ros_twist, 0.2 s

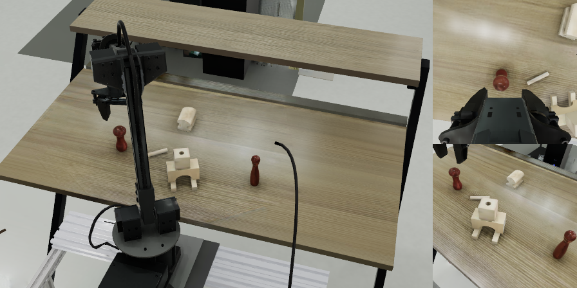R 267 167 95, -1 -2 -100, 18 -98 2, 44. Camera -591 -293 839, 73 22 -65, 28 -96 0

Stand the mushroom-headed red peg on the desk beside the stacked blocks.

twist: {linear: {x: 0.009, y: 0.015, z: -0.021}, angular: {x: 0.01, y: -0.01, z: -0.01}}
gripper: {position: 0.045}
